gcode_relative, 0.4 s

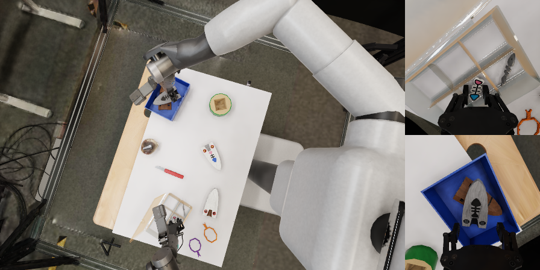R 527 -246 111, 12 3 -99, 76 -64 8, 67. L 369 284 39, 8 -11 -99, -82 -57 0, 26. Camera 325 -62 927, 2 -6 -100, -97 -25 -1

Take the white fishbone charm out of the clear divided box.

T1 G91 G1 X0.0 Y0.0 Z0.0 A0.0 B0.0 C0.0 S67.4
T2 G91 G1 X0.0 Y0.0 Z0.0 A0.0 B0.0 C0.0 S20.0
